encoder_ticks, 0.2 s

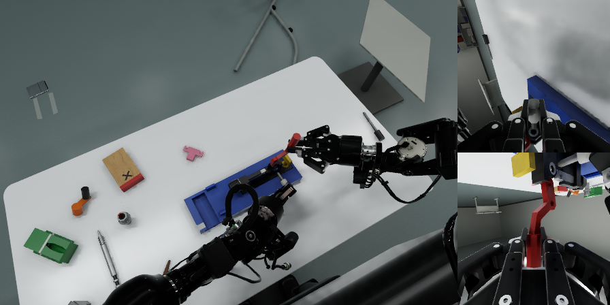R joints 51 -52 -12 95 74 34 -2, 387 -147 148, 63 74 -26, -75 66 8, 19. L joints -49 8 -2 -87 -134 -14 -15, 317 -102 60, 36 -74 -56, -1 60 -80, 16. Camera 136 167 847, 40 -20 -89, -45 -89 0
2633,1460,1907,3134,2885,2438,2024,19,1486,2141,2030,1063,520,1893,1873,16

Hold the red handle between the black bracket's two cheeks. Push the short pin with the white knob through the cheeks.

2627,1468,1907,3125,2881,2448,2024,0,1486,2141,2030,1063,520,1893,1873,0
